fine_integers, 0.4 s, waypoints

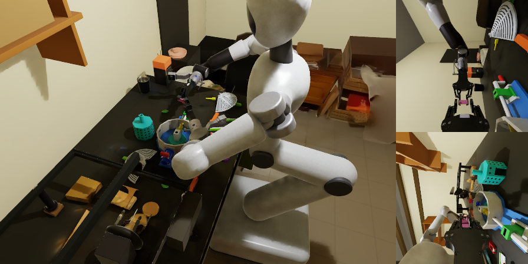R 450 -127 175, 17 98 -10, 7 -11 -99, 19. L 409 -103 169, 57 -81 13, 7 -11 -99, 39. Camera 44 879 976, 21 -69 -69, -96 -29 0
45025,-12746,17463,-16753,718,-1932,1942,40854,-10337,16926,-5524,17319,-19806,3926

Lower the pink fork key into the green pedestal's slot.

45022,-12746,17458,-16736,736,-1936,0,41812,-11371,17135,-5617,17341,-19792,4030
